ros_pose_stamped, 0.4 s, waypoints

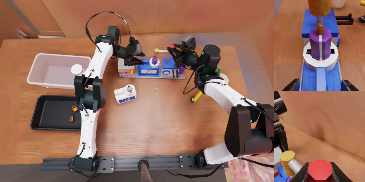R 491 -126 226, 74 66 -16, 67 -75 0, 20. L 499 3 130, -6 -89 -44, -100 9 -3, 43. Camera 68 36 801, 35 0 -94, -3 -100 -1
right_pose: {position: {x: 0.4909, y: -0.1263, z: 0.2261}, orientation: {x: -0.712, y: -0.271, z: -0.605, w: 0.231}}
right_gripper: {position: 0.0198}
left_pose: {position: {x: 0.4989, y: 0.0034, z: 0.1295}, orientation: {x: 0.568, y: -0.632, z: 0.366, w: 0.380}}
left_gripper: {position: 0.0427}

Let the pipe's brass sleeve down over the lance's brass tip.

right_pose: {position: {x: 0.4868, y: -0.1270, z: 0.1860}, orientation: {x: -0.723, y: -0.270, z: -0.593, w: 0.229}}
right_gripper: {position: 0.0146}
left_pose: {position: {x: 0.5039, y: 0.0405, z: 0.1352}, orientation: {x: 0.585, y: -0.634, z: 0.351, w: 0.364}}
left_gripper: {position: 0.0437}
